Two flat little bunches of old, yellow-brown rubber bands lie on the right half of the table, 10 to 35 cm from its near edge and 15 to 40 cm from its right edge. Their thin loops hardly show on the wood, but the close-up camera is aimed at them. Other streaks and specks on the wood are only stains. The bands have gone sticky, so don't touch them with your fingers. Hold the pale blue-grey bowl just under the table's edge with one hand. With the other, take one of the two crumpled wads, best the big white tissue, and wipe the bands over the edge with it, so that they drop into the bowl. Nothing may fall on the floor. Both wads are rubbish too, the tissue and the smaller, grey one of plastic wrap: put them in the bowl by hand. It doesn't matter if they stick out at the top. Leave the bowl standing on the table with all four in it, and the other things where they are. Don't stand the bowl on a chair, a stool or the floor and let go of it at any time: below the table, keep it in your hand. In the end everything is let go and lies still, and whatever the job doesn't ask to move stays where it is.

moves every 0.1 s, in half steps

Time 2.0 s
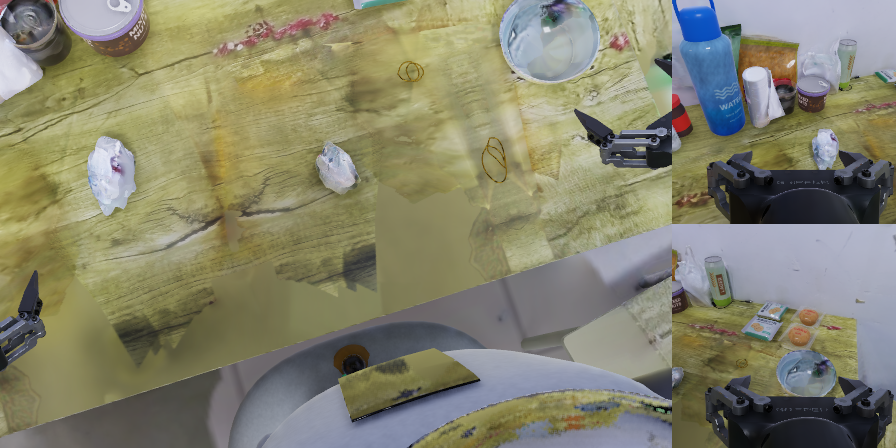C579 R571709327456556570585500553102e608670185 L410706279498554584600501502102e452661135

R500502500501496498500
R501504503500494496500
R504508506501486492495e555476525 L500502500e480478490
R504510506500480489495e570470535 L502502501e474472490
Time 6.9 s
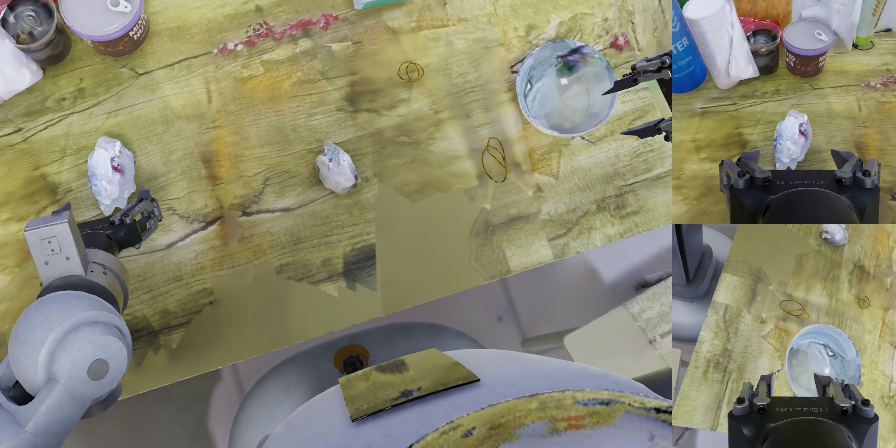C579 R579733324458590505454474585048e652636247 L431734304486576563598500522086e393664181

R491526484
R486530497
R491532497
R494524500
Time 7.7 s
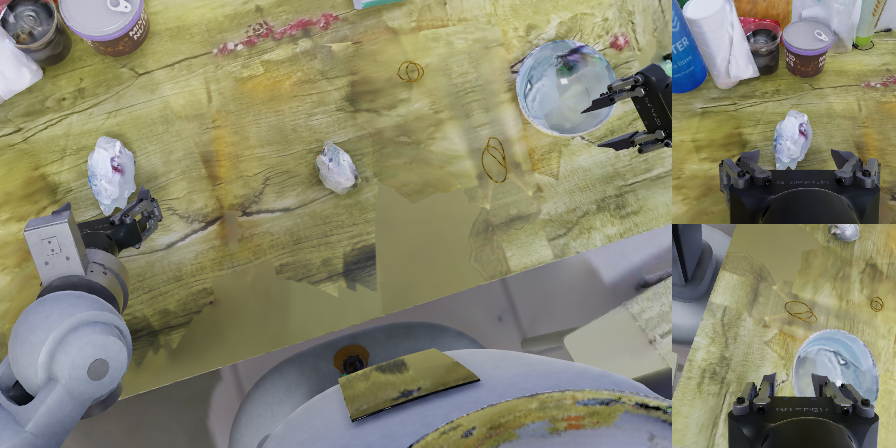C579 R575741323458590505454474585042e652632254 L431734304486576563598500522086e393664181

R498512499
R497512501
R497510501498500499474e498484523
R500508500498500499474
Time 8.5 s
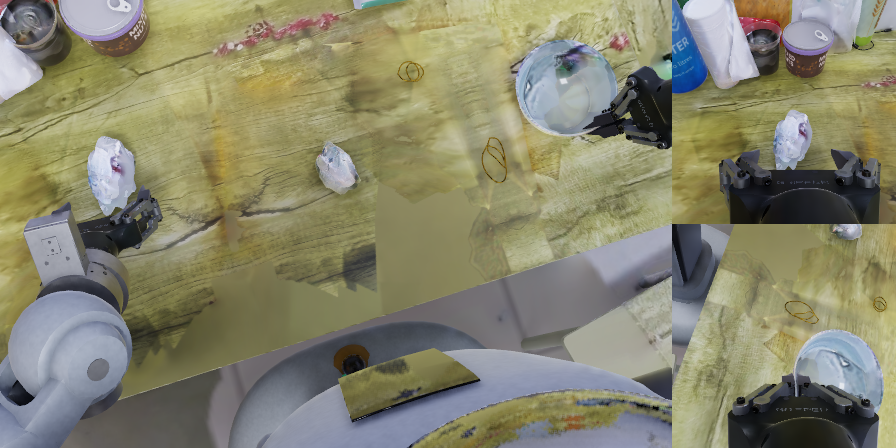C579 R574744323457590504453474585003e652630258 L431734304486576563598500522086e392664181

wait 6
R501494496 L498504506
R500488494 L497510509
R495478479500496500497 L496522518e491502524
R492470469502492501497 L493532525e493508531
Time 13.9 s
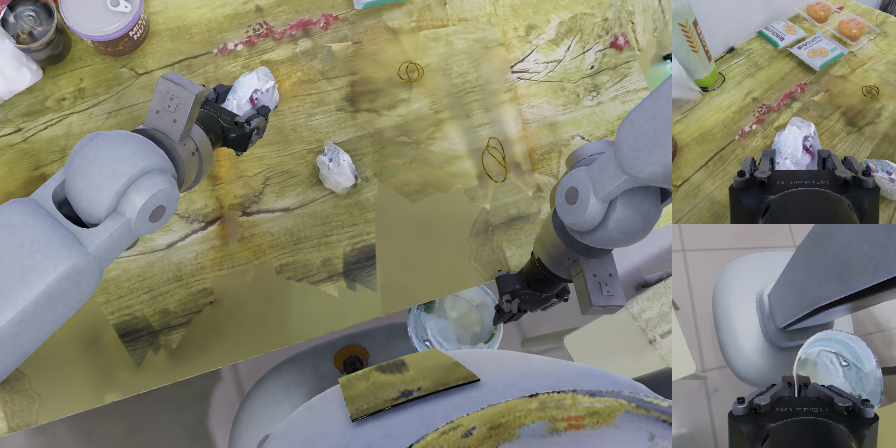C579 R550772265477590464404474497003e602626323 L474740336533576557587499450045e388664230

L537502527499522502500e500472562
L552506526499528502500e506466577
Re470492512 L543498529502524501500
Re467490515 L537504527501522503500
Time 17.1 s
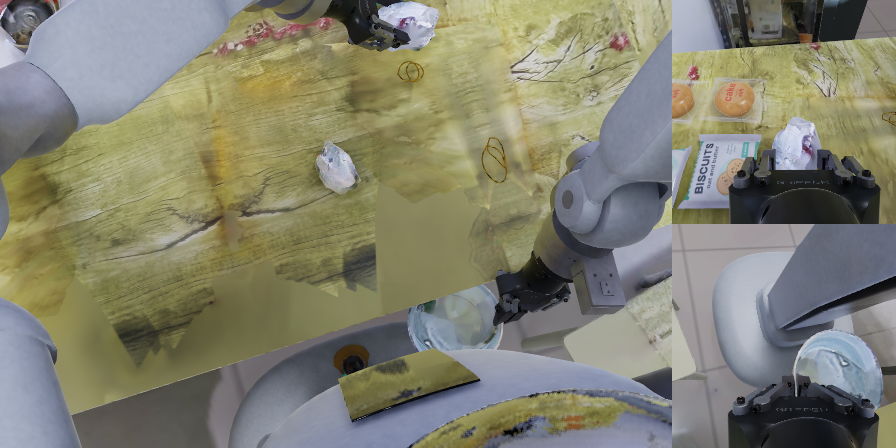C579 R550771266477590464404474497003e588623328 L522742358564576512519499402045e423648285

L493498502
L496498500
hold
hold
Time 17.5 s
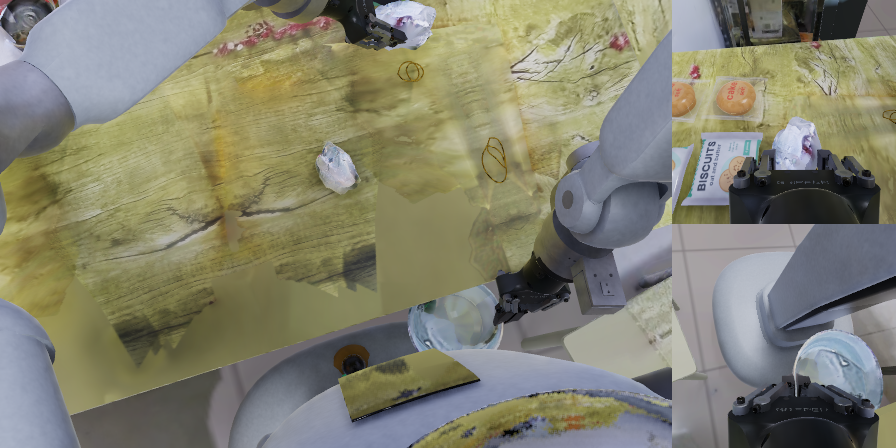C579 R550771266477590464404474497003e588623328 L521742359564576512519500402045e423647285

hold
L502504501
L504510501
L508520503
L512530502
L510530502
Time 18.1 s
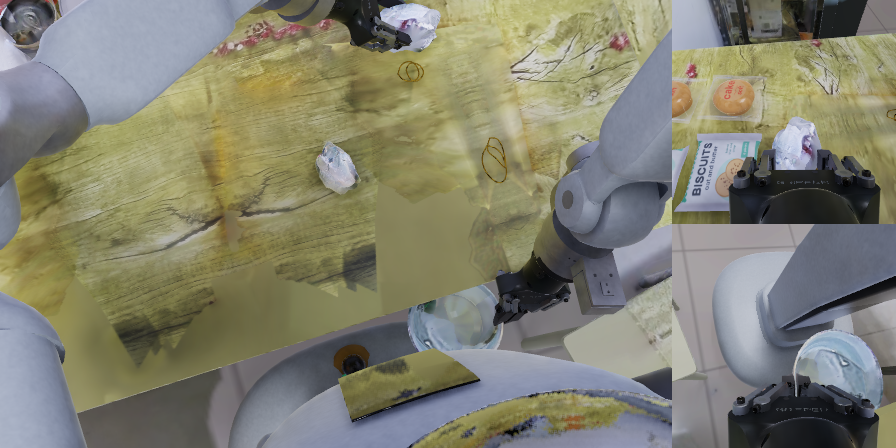C579 R550771266477590464404474497003e588623328 L523745359564576512519500402045e425649285

L509528499
L507520486
L511516470e487524482
L514512445e473526475
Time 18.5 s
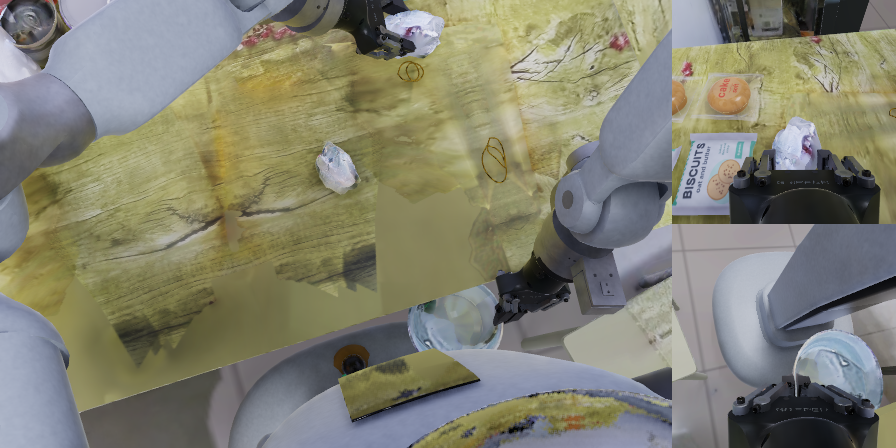C579 R550771266477590464404474497003e588623328 L525747357564576514519501402045e424652284

L516510427
L516510412
L516510410
L516510410
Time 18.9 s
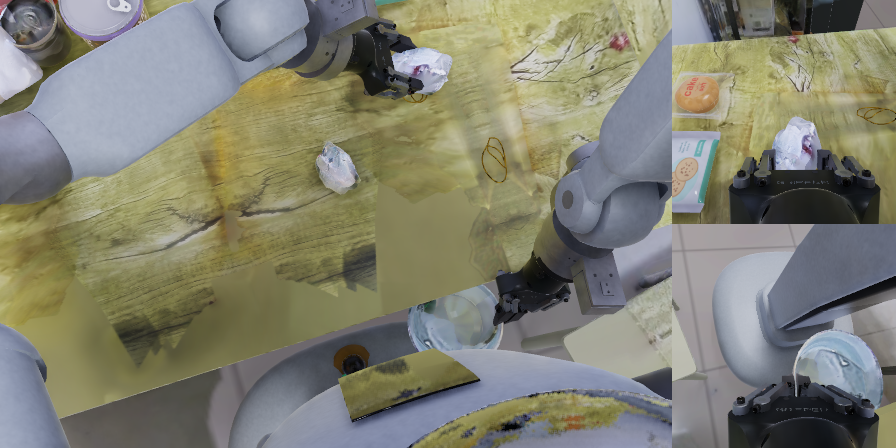C579 R550771266477590464404474497003e588623328 L527748344564576514520501402045e417655279

L517508413
L519508415
L519508415
L515510444
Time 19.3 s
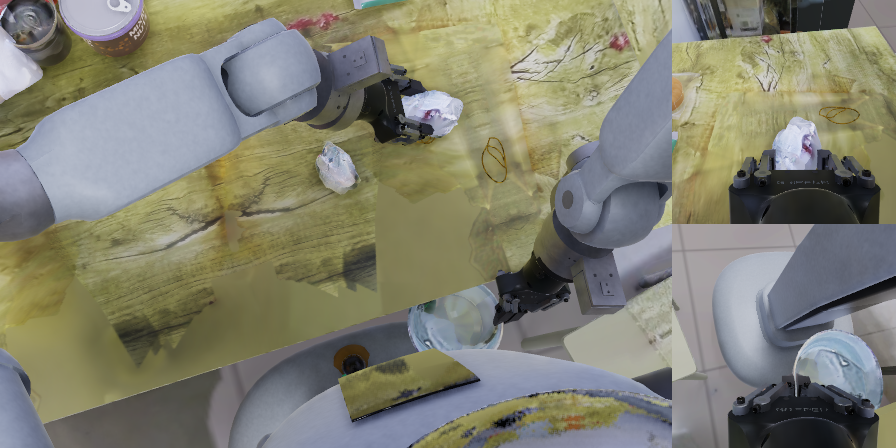C579 R550771266477590464404474497003e588623328 L530748330564576513519501402045e412657274

L512508449
L508508450
L509508441
L506508460
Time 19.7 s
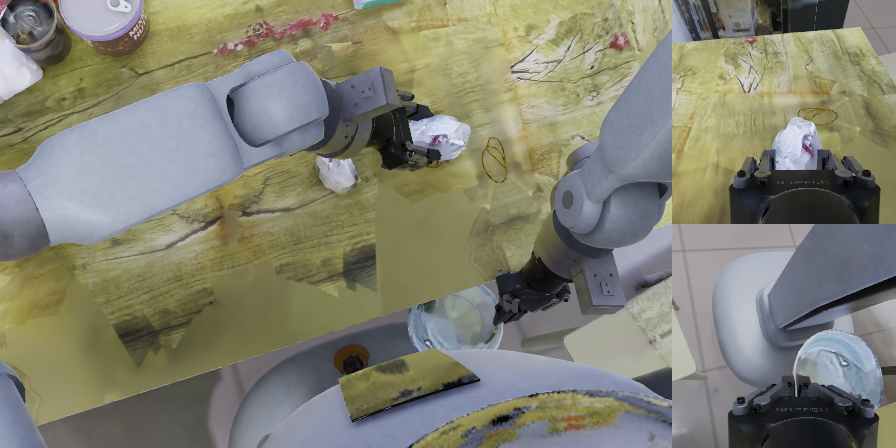C579 R550771266477590464404474497003e588623328 L532748323564576513519501402045e410658272

L504508467
L503510469e497490503
L503510469e496486505
L502510471
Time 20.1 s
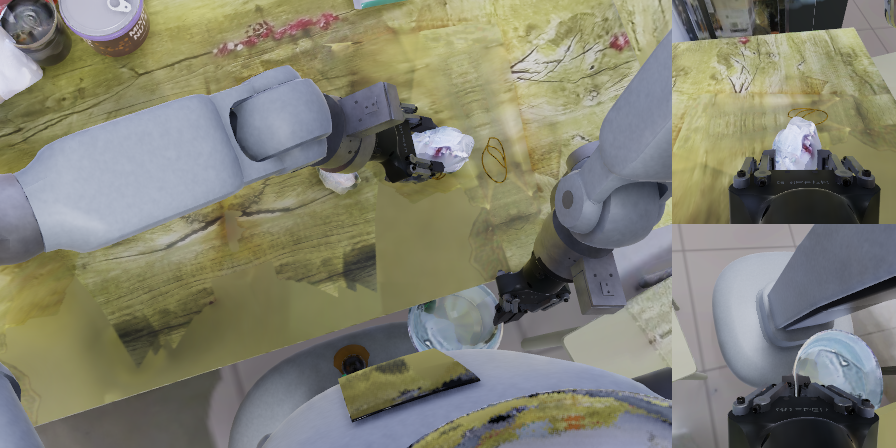C579 R550771266477590464404474497003e588623328 L532749319564575514519501402045e409657272

L502508471
L501508475
L500510477e500488506
L499510478e499484508
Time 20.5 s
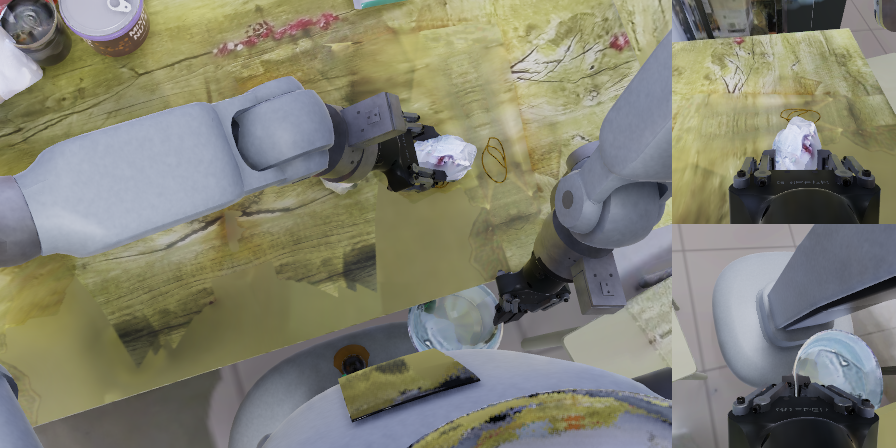C579 R550771266477590464404474497003e588623328 L533749317564575514520501402045e409656272

L500510477
L499510478
L500510483
L499510487
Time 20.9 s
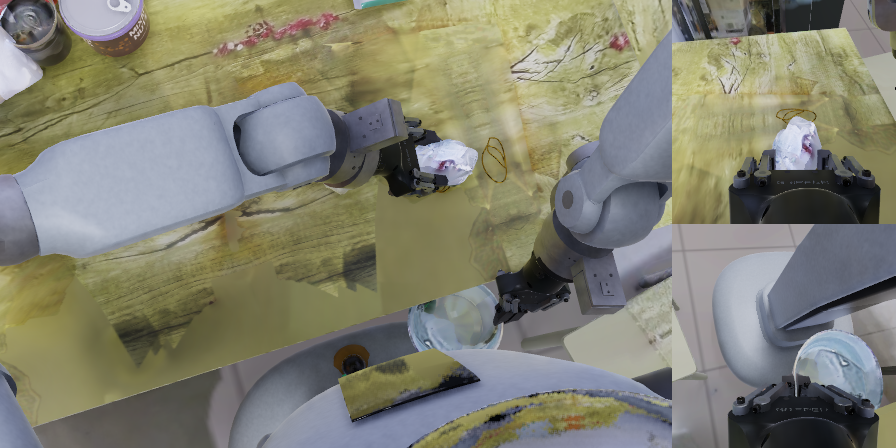C579 R550771266477590464404474497003e588623328 L533749316564575513519501402045e409655272

L498510489
L500500500500500500500
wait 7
L501500492
L502502484
L506504466
L509504452
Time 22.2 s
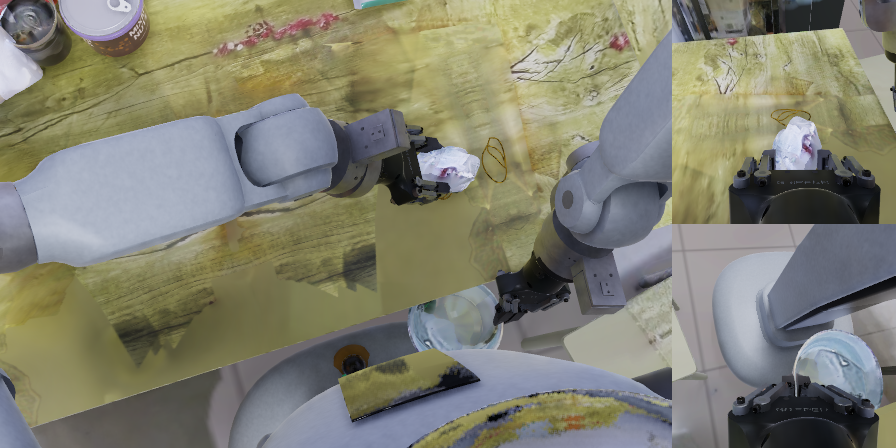C579 R550771266477590464404474497003e588623328 L534749312564575514520502402045e408655271

L510504433e492498493
L510504422e492498493
L510504414
L511504412
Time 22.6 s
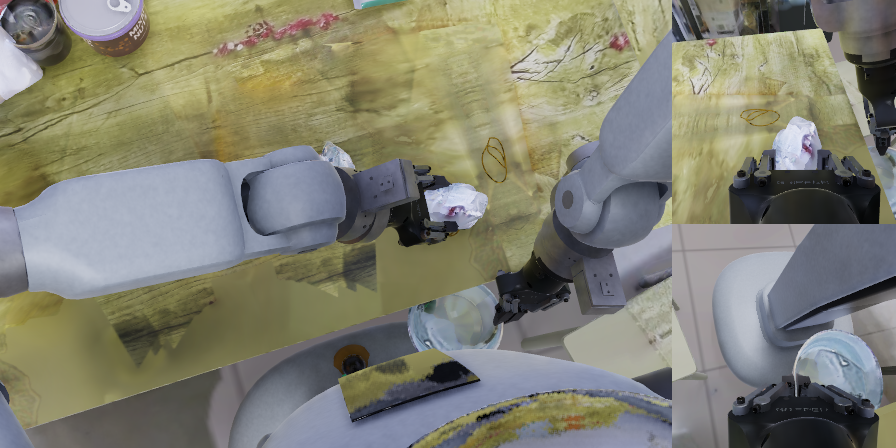C579 R550771266477590464404474497003e588623328 L536749300564575515520503402045e407656269

L510504414
L510504416
L507504424e499500497
L506504432e502494507
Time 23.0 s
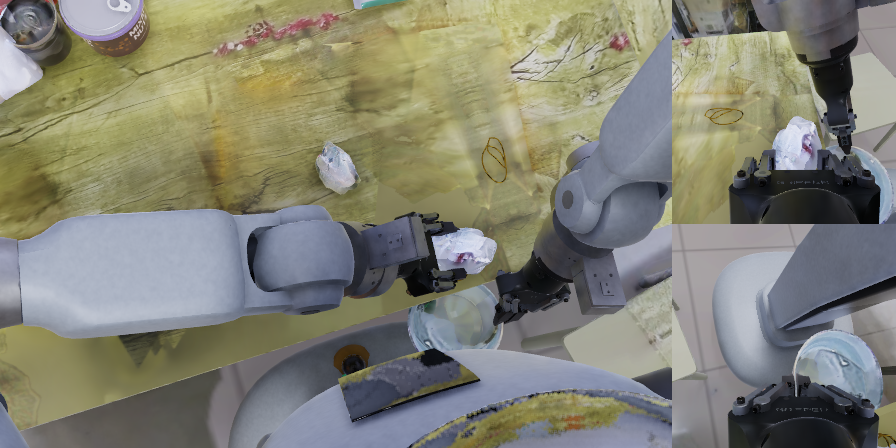C579 R550771266477590464404474497003e588623328 L538749286564575515520503402045e405659267

L504504455
L505504459
L505504463
L504504461e509490516
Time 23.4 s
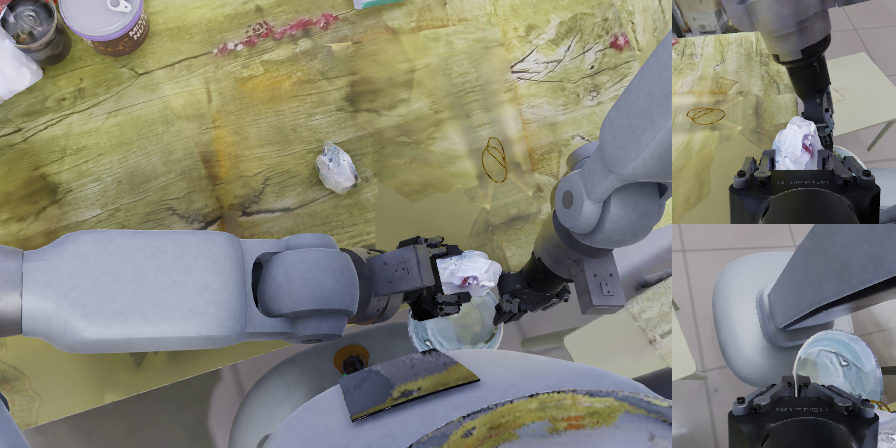C579 R550771266477590464404474497003e588623328 L539749280564575515520502402045e406659267

L502504473e511480523
L501504475
L501504475
L502504471
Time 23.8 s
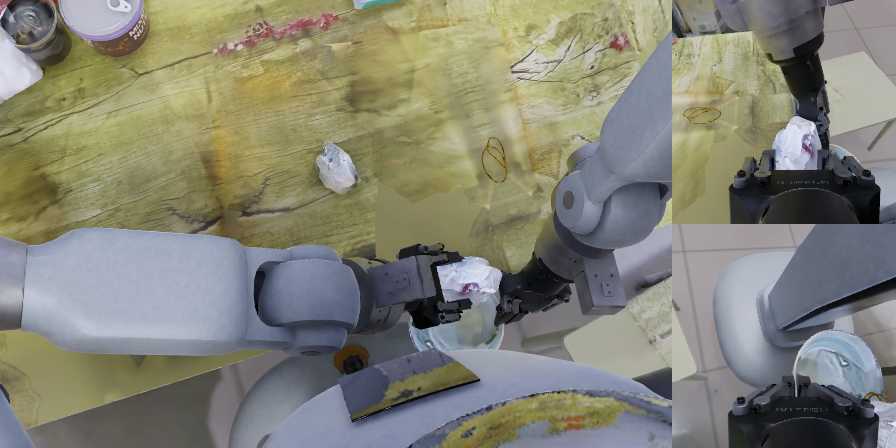C579 R550771265477590464403474497003e588623328 L539749278564575516520503402045e407656270

L504504467e511488517
L504504467e512482524
L502504465496504500500
L502502465496504500500
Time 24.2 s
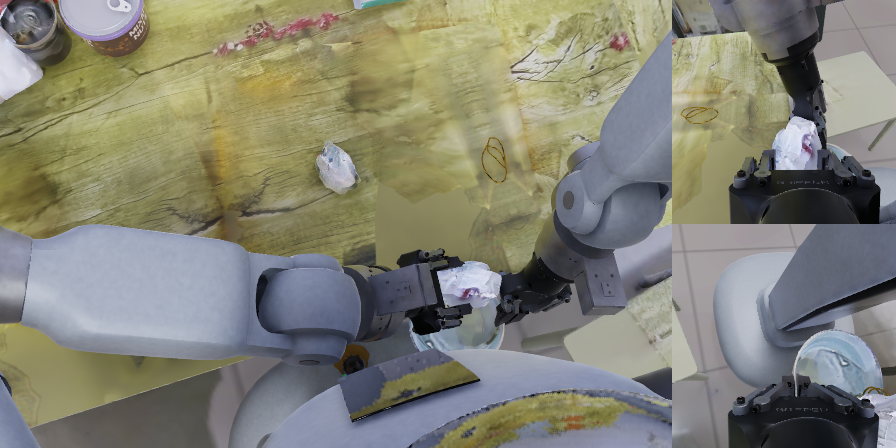C579 R551771265477590464403474497003e588623328 L539749276564575515520503402045e408654272

L503502469494504500500
L503500486e505494508
L503500503e505492508
L505502508
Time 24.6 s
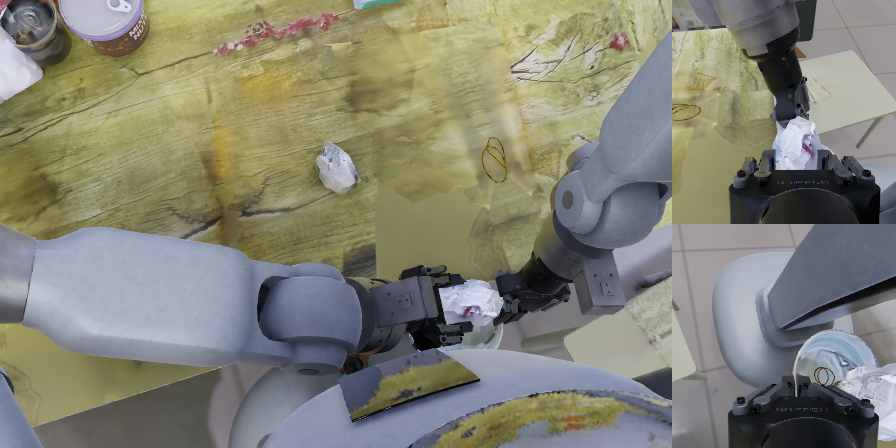C579 R550771265477590464404474497003e588623328 L539750272564576512518500402045e409654273

L500500500
L500500500
hold
hold
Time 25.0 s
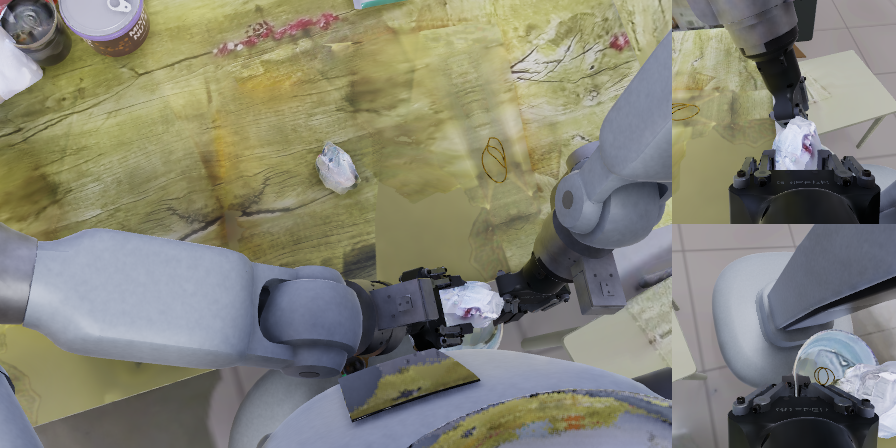C579 R550771265477590464404474497003e588623328 L539750271564576512518500402045e409654273

L500500504
L500500504
L500500504
L500500504
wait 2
R506500502 L499492504
R509500503 L499486504
R517500506 L500476513500502500500
R523498506 L504470518e507458526
R533500510 L507468543498506499500e515448535
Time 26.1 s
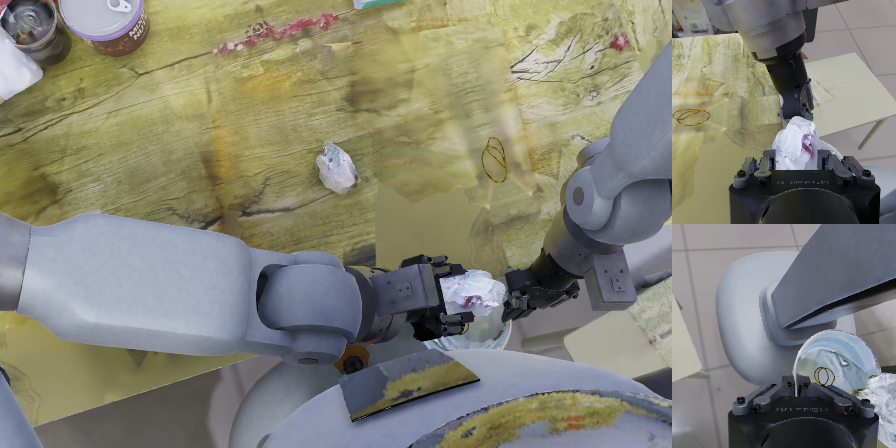C579 R554771267477590464404474497003e590621328 L540746275564576511517500401044e410649276

R539500510 L513472556500510500500
R536500511 L514484578502508501500
R533500510 L517492575500508500500
R527500508 L514498571500506500500
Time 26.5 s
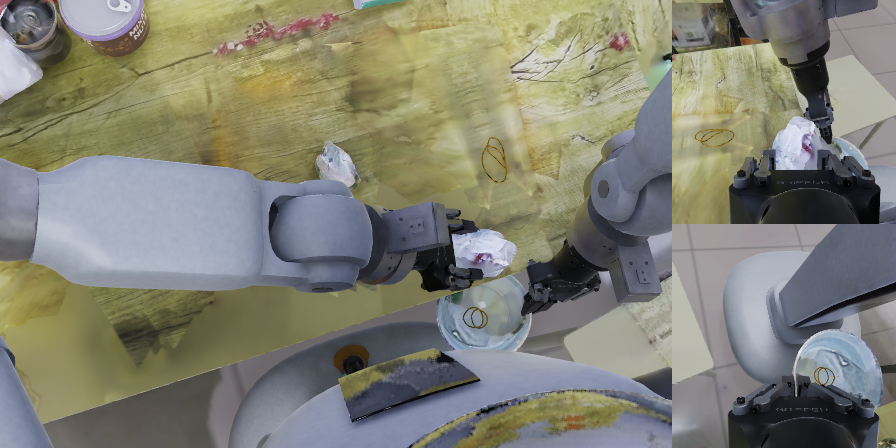C579 R560772269477590464404474497003e593620327 L543743288565576507510500401044e414642282

R523500506 L513498573500506500500
R519498505 L515498574499506502500
R518498504 L516498578502506501500
R514500503 L515498574502508501500
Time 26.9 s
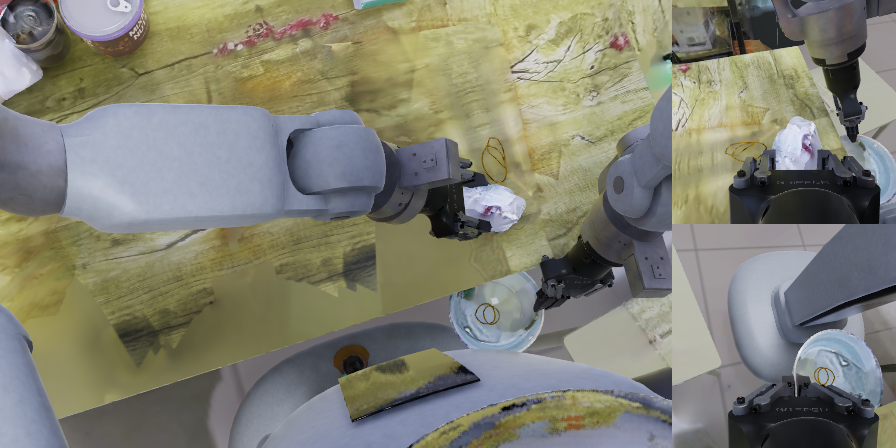C579 R564771270477591464403474497003e595619326 L546743301565576503505499400044e420639286

R510500502 L513500575500508500500
R508500501 L516496578500506500500e527510512
R506500500 L513500580502506501500e527518508
L516500572500506500500
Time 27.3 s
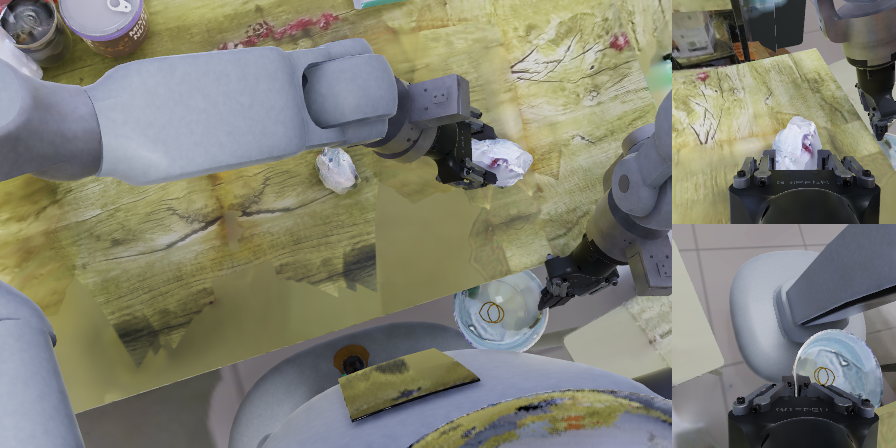C579 R565772270477591464403474497003e595618326 L549743315565576499499499400044e426640289

L512500564500506500500
L508498548
L504498540502502501500e513522499
L508498531e511528498
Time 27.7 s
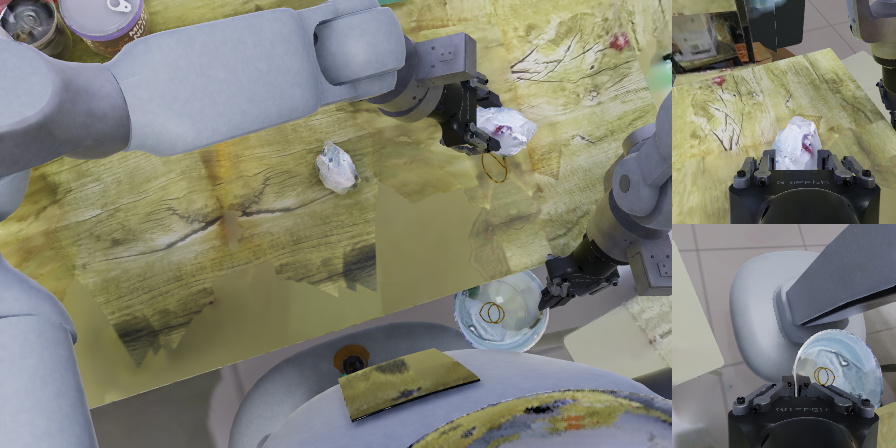C579 R565772270477590464403474497003e595618326 L550743325565576498496500400044e431641291

L509498527498502499500
L507498522
L507498522
L505498515500502500500e508518496
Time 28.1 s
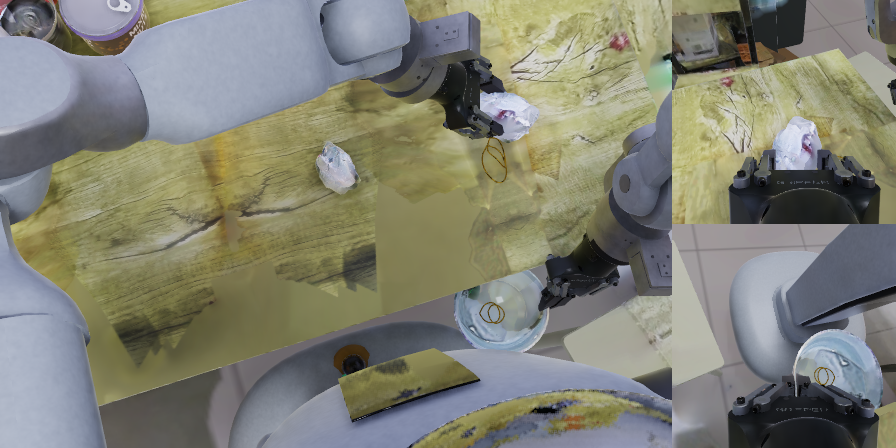C579 R565772270477590464404474497003e595618326 L551743329564576497495500400044e434643291

L505496510e504522495
L505498508
L502498511498502499500
L505498510
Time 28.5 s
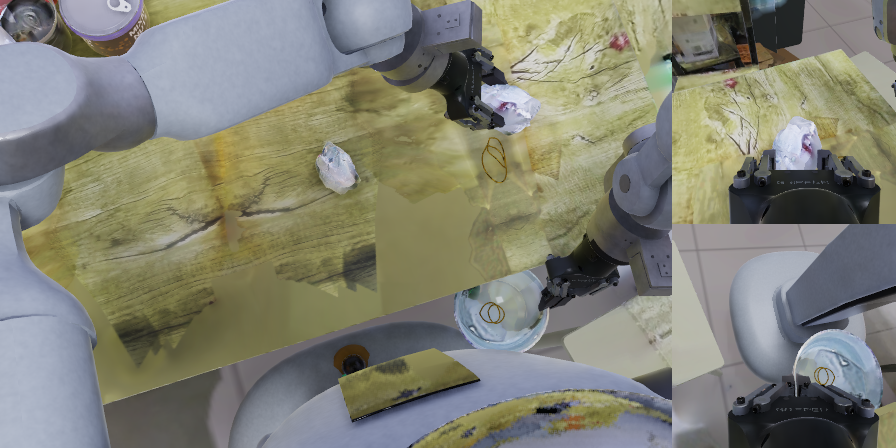C579 R565772270477590464404474497003e595618326 L552743331565576495494499400044e435646291

L505498508
L503498503e500514496
L503496499e498514495
L501498496
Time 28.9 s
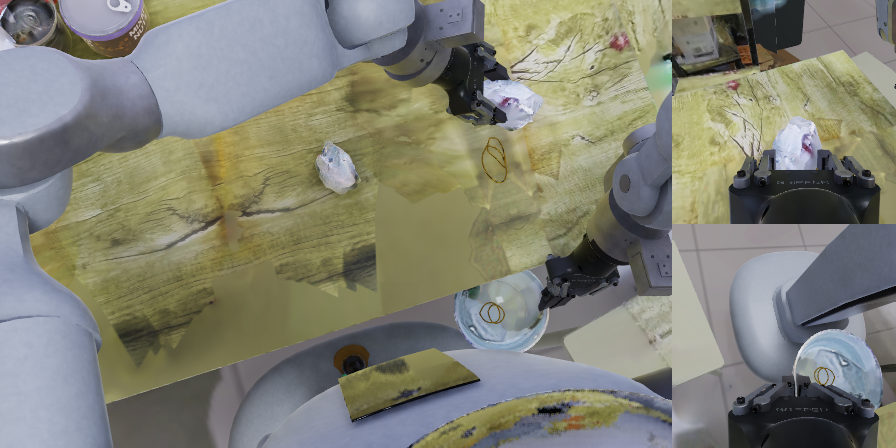C579 R565771270477590464404474497003e595618326 L553743332565576495493500400044e436647291

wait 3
L499502497
L501508498
L503518499
L503526499
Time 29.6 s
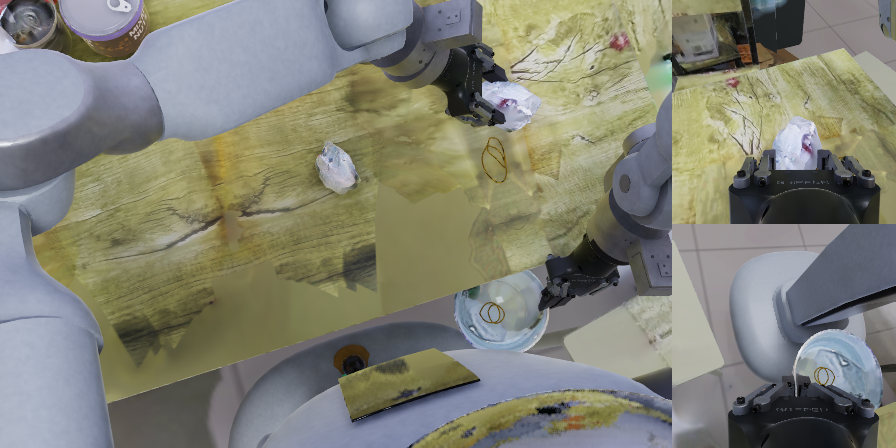C579 R565771270477590464404474497003e595618326 L553745332565576495493499400044e436649290

L501528496e506532489
L502526494e503536486
L506516485
L502510477
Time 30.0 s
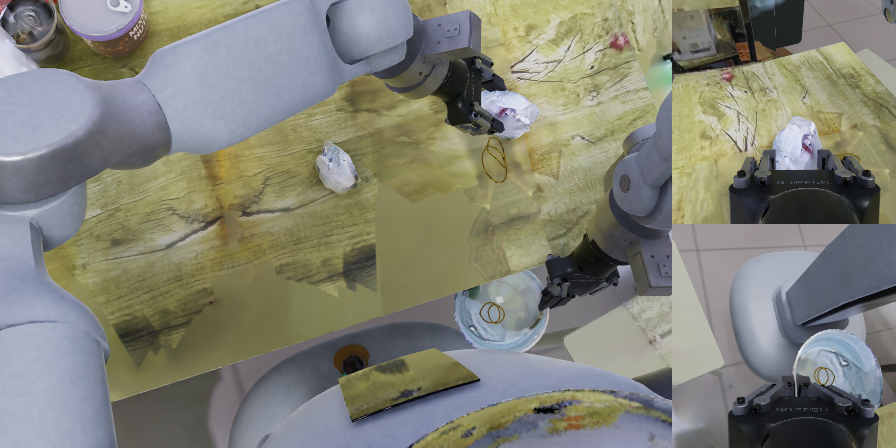C579 R565771270477590464404474497003e595618326 L553749331565576496494500400044e436654288

L501508458
L499508440
L499508427e467528473
L499508423e468530471
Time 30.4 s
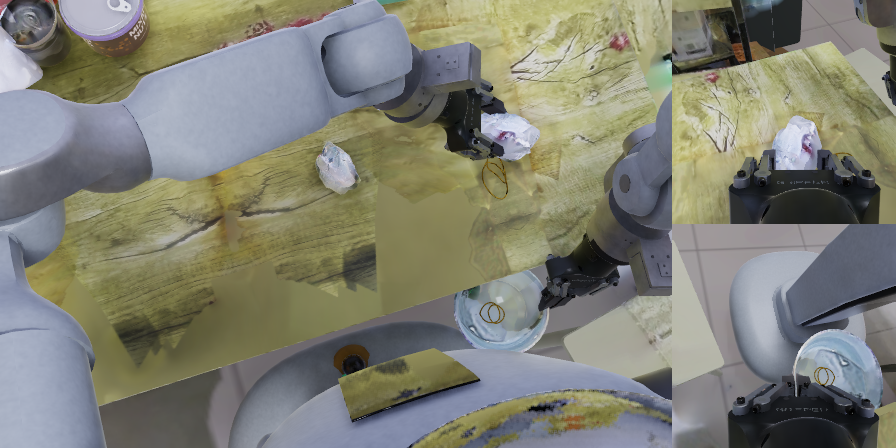C579 R565771270477590464404474497003e595618326 L553749322565576497494501400044e431656285

L499506444
L499506451
L496508454
L498510452
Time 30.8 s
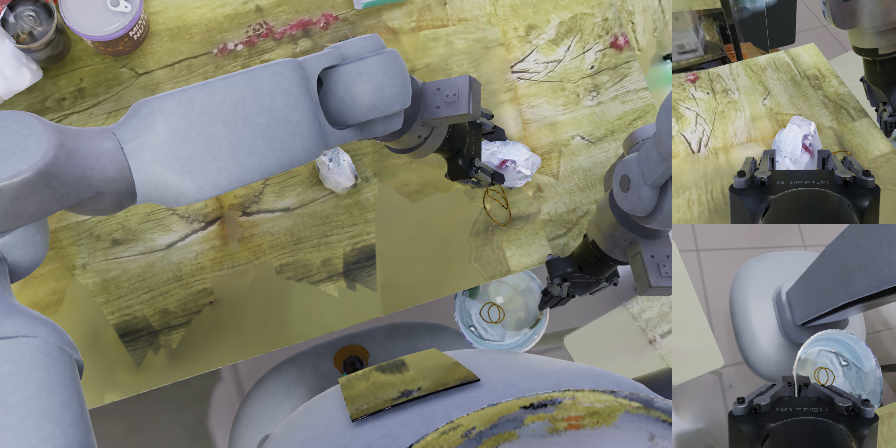C579 R565771270477590464404474497003e595618326 L553749314565576496494500400044e427658282

L501510464
L498510470
L496508471
L496508471
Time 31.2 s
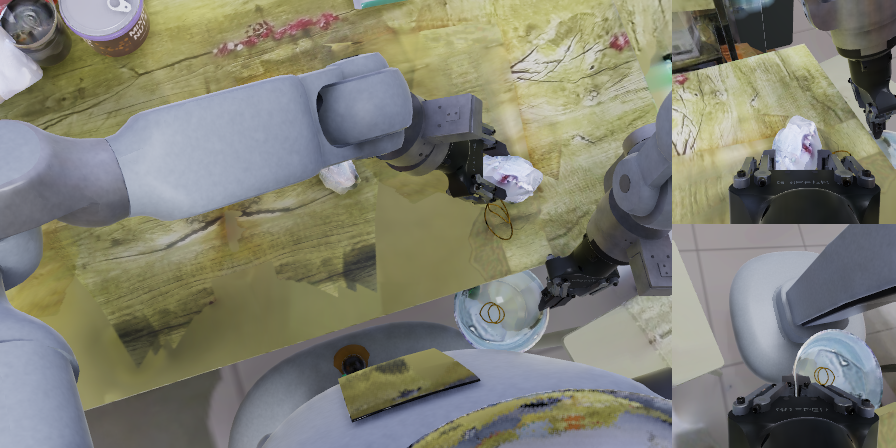C579 R565771270477590464404474497003e595618326 L553749310565576496494500400044e426659281

L496510475
L496510477
L496510482
L496510482
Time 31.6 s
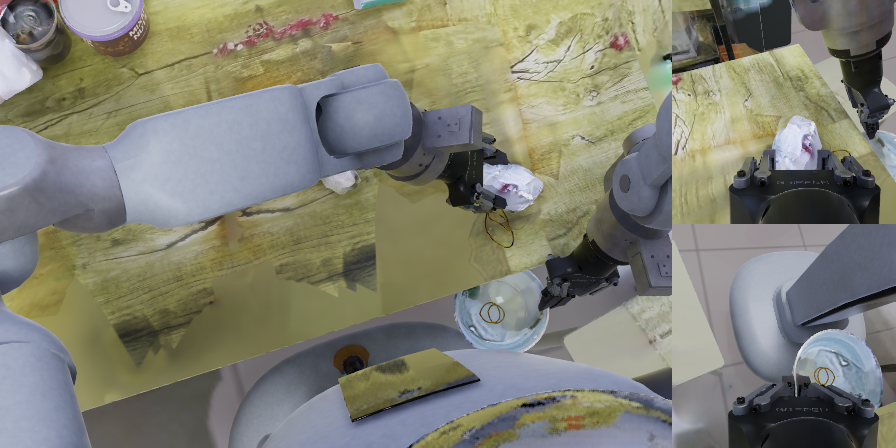C579 R565771270477590464404474497003e595618326 L553749307565575496494500400044e425659281

L497510480
L497510480e499494504
L495510483e500492504
L495510485
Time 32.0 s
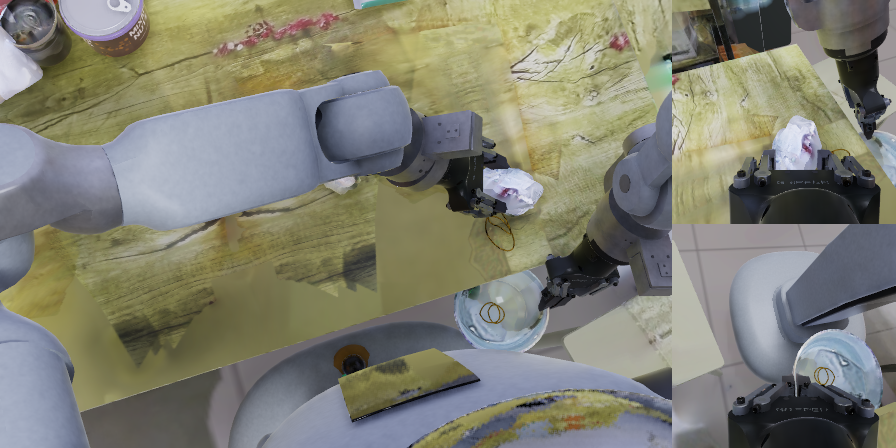C579 R565771270477590464404474497003e595618326 L553749306566575496494500400044e424659281

L496508488
L496508488
L500500500500500500500
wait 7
L498502493
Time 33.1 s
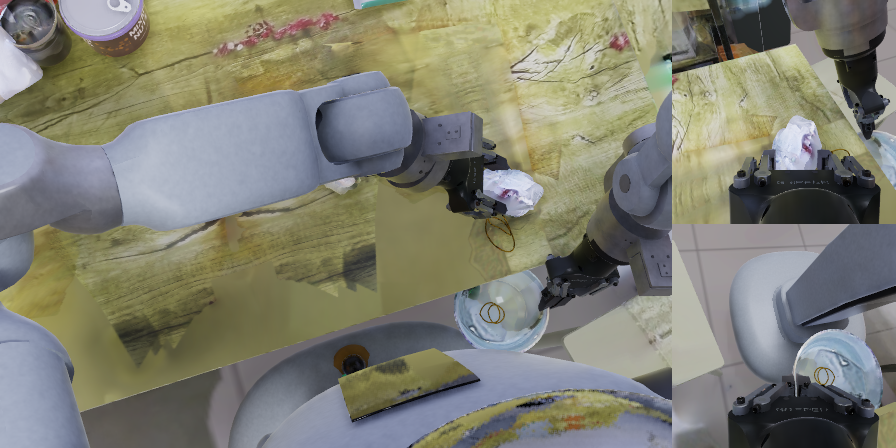C579 R565771270477590464404474497003e595618326 L553749306566575496494500400044e424658281

L499502487500504500500
L495502473500506500500
L490502462500510500500
L489502449500512500500
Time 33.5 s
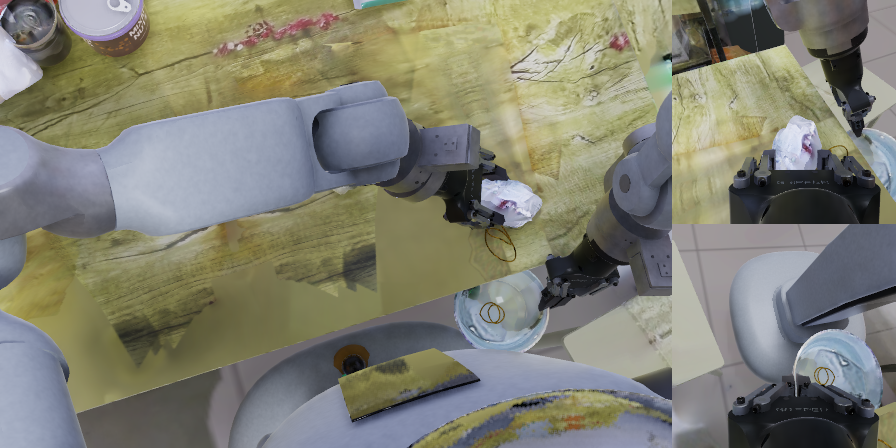C579 R565771270477590464404474497003e595618326 L552749301566575494489501401044e423658280

L487504444499512502500
L487504442497510501500
L487504444497508501500
L488504446
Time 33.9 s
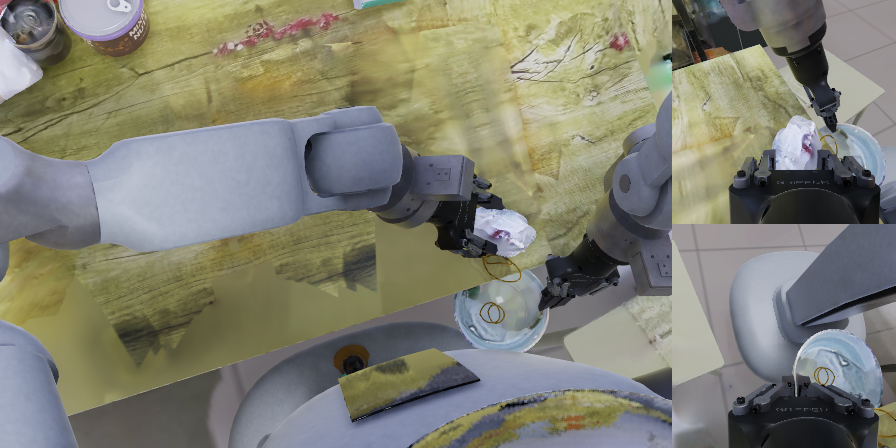C579 R565771270477590464404474497003e595618326 L550749292565575490484501401044e420657279

L489504449
L489504449
L489506449
L494506466
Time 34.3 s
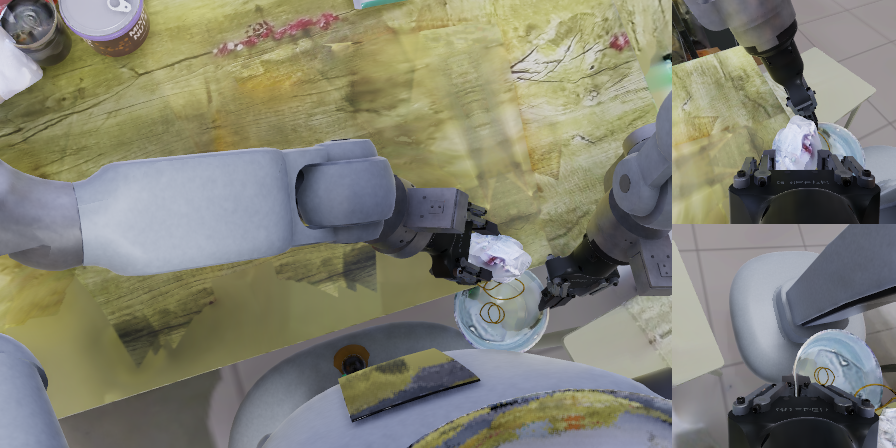C579 R565771270477590464404474497003e595618326 L548749284565575490484501401044e417658277

L493504467
L491504467e493490502
L492504465e495488502
L493504474
